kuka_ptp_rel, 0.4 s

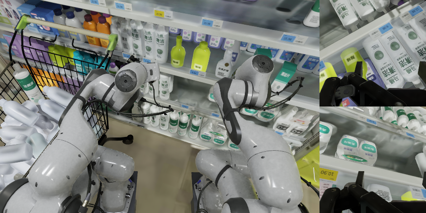R joints -4 -62 -6 -160 -2 126 -8, 351 -304 402, 47 -1 -88, 0 100 -1, 88. L joints -18 -59 -6 -161 20 154 4, 401 98 494, 82 -9 -57, 42 77 48, 88. Camera -311 16 1141, 60 1 -80, 2 -100 0

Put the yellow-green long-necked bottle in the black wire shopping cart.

L: PTP_REL {A1 9.12, A2 7.77, A3 -12.42, A4 0.51, A5 -3.35, A6 13.43, A7 -15.68}
